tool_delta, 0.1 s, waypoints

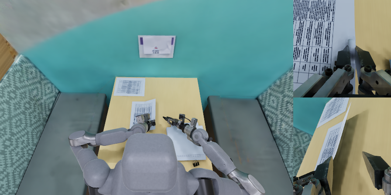R 126 1108 565, -67 38 64, 69 64 34, 46. L 36 1132 552, 35 71 60, 91 -42 -3, 9. Camera 1198, -2 83 56, 100 2 0

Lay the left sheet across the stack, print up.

R513504541500504526501 L499500501500500500491
